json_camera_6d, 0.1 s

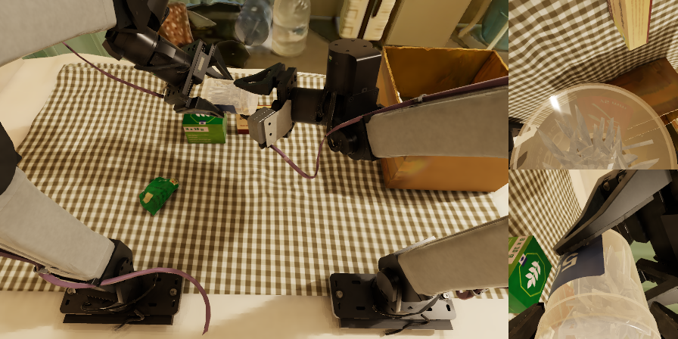R -17 -126 491, -92 -19 34, -13 -68 -72, 60. L -58 -134 505, 70 31 64, 26 -95 17, 62. Camera 548, -1 -53 -85
{"right": {"position": [-0.017, -0.126, 0.491], "rotation": [-0.366, 0.710, -0.602, -0.130, -0.679, -0.722], "gripper": 0.060}, "left": {"position": [-0.058, -0.134, 0.505], "rotation": [-0.663, -0.046, 0.748, 0.262, -0.949, 0.173], "gripper": 0.062}}

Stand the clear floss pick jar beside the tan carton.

{"right": {"position": [-0.020, -0.132, 0.494], "rotation": [-0.391, 0.702, -0.596, -0.125, -0.682, -0.721], "gripper": 0.055}, "left": {"position": [-0.058, -0.134, 0.504], "rotation": [-0.663, -0.046, 0.747, 0.262, -0.949, 0.173], "gripper": 0.089}}
